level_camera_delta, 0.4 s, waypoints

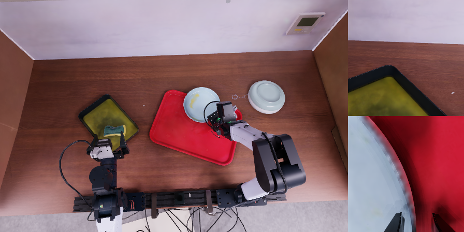R 185 885 331, -18 87 47, 53 48 -70, 18. L -254 725 206, -14 10 99, 99 1 14, 96. Camera 908, 0 93 37, 100 0 0

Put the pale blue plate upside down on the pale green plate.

R498500503500500501488 L500500500500500500500
